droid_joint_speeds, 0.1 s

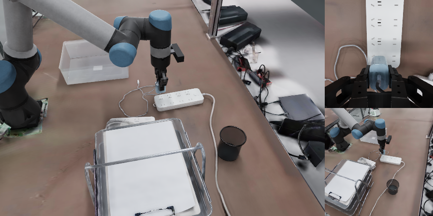R joints -195 -70 104 -124 -90 -20, 585 -18 111, 0 0 -100, 9 -100 0, 26. Camera 453 -783 776, 13 68 -72, 98 -18 0

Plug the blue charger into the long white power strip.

[0.00, 0.00, 0.00, 0.00, 0.00, 0.00, 1.00]
